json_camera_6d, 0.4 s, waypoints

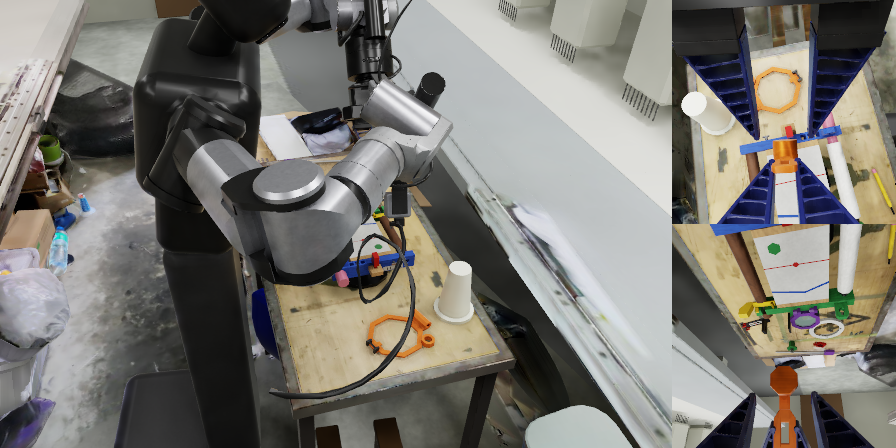R 82 -87 1092, -5 27 96, -99 8 -7, 39. L 78 -120 1108, 8 100 0, -99 8 -8, 16. Camera 905, 0 -79 -62
{"right": {"position": [0.082, -0.087, 1.092], "rotation": [0.098, 0.960, -0.261, -0.994, 0.081, -0.074], "gripper": 0.039}, "left": {"position": [0.078, -0.120, 1.108], "rotation": [0.084, -0.010, -0.996, -0.993, 0.080, -0.085], "gripper": 0.016}}

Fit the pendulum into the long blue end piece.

{"right": {"position": [0.080, -0.083, 1.110], "rotation": [0.100, 0.960, -0.262, -0.994, 0.083, -0.074], "gripper": 0.040}, "left": {"position": [0.078, -0.120, 1.108], "rotation": [0.084, -0.010, -0.996, -0.993, 0.080, -0.084], "gripper": 0.000}}
